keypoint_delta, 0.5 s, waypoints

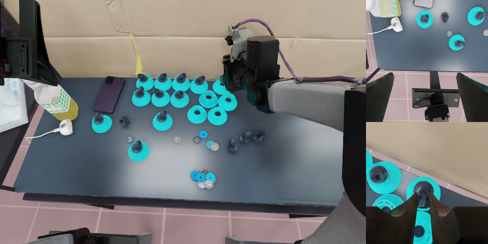R 126 512 413, -27 54 79, 95 1 31, 16. L -261 255 213, 1 88 48, 100 0 -3, 87. Camera 578, -2 89 45, 100 2 0

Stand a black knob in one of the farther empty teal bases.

R498503499508500502496500498 L500500500
